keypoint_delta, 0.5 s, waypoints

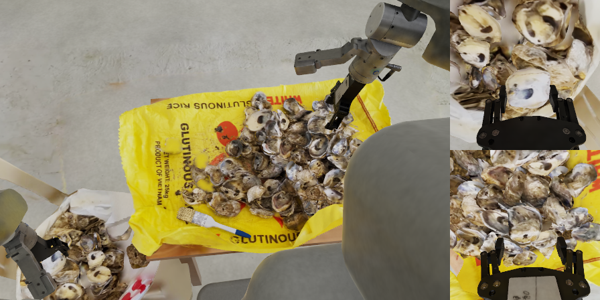R 251 624 482, -17 98 3, 18 0 98, 70. L -443 867 199, 2 100 -5, -82 -1 -57, 56. Camera 782, 0 86 52, 100 0 0

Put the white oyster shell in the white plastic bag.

R499501499500499500500500500 L490553491487498485508502502
